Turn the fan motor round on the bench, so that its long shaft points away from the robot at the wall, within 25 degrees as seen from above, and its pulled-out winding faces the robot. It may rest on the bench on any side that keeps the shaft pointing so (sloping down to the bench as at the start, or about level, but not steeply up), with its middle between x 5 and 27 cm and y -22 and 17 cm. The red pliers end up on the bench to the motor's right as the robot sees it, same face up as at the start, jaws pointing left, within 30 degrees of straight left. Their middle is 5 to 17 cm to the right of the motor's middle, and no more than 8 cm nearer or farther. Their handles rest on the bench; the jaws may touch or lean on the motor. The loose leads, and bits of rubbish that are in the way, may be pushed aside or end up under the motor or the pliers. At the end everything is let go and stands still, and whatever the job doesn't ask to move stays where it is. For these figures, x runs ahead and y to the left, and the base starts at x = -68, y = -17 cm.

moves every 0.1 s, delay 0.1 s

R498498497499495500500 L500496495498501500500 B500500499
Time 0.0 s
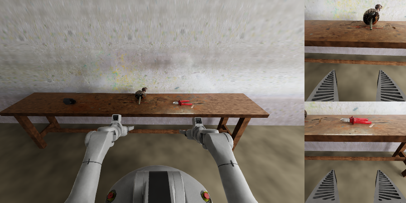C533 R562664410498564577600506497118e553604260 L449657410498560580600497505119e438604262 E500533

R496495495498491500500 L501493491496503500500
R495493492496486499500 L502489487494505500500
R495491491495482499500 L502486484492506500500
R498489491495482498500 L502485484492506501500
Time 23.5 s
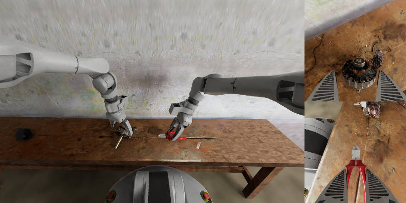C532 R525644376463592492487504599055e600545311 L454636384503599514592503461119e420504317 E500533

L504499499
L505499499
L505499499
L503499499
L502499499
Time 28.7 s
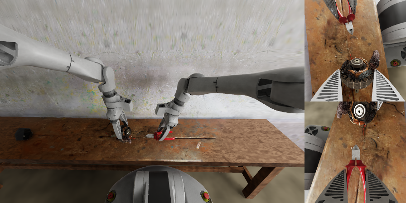C533 R506645377463593493491503600055e589545317 L458630377514599501485503401093e420497314 E500533

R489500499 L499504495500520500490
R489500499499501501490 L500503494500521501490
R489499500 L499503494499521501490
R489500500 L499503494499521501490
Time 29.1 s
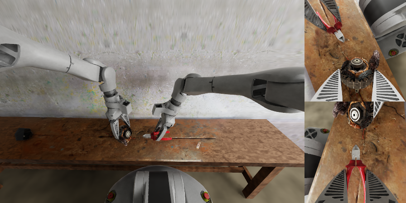C532 R502645377462592493491504600055e587546318 L458630376514599498457504410093e420498315 E500533

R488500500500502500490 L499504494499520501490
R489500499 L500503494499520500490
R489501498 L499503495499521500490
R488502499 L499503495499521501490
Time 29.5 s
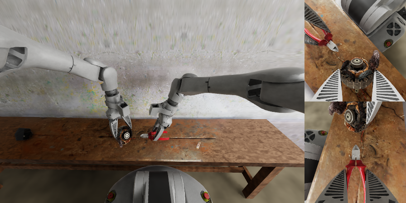C533 R498645377463593494493503600055e584546318 L458630375513599494434504425093e423500317 E500533

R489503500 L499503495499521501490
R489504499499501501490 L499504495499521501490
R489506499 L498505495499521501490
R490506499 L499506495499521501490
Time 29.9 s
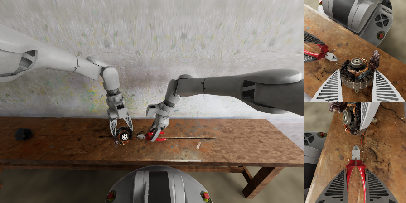C533 R494647377462592494493504600055e580547319 L458631374510599491415503448093e426502319 E500533

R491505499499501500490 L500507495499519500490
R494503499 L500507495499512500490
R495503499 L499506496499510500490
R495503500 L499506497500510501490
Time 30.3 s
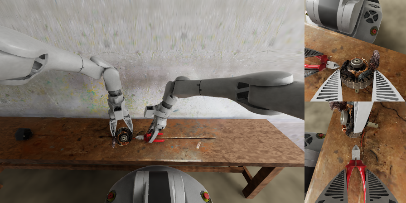C533 R491649377463593494494504600055e577549319 L458632373508599489406503467093e430505321 E500533

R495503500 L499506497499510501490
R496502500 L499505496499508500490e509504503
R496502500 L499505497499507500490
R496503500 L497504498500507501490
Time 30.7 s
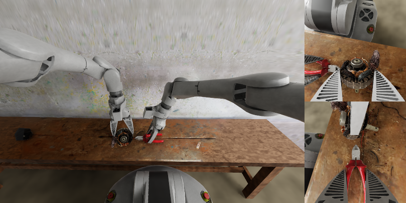C533 R490650377463593494494505600055e576550319 L458633373507599488402504479093e433507322 E500533

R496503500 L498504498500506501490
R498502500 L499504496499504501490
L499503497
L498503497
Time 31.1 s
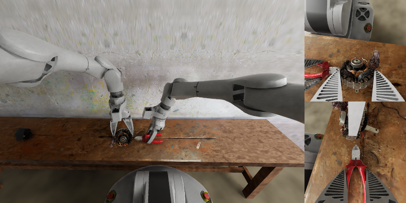C533 R489651377462592494494504600055e575550319 L458634373505599488401503484093e434507322 E500533

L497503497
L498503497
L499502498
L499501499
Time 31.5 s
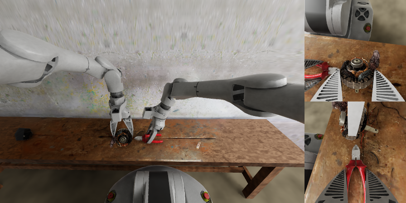C533 R489651377462592494494504600055e575550319 L458634373505599487401503485093e435508322 E500533

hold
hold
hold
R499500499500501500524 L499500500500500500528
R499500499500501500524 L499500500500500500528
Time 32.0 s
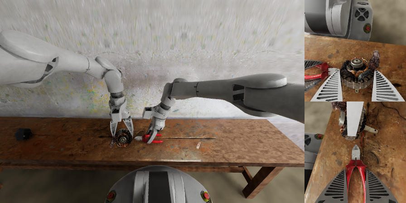C533 R489651377462592494494504600056e575550319 L458634373505599487401503485094e435508322 E500533

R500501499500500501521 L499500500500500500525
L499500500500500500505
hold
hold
